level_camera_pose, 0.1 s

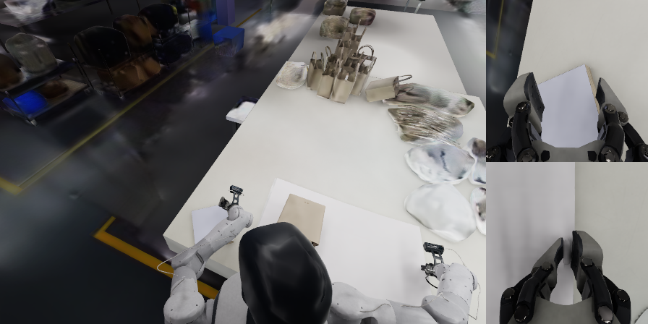R 911 1160 319, 30 88 38, 93 -17 -33, 9. L -97 1132 676, -36 60 72, 85 53 -1, 69. Camera 1230, 0 75 66, 100 0 0
R728790330530588538593483467009 L476783419464560572585553499069

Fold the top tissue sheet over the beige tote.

R726785330534587536591478465000
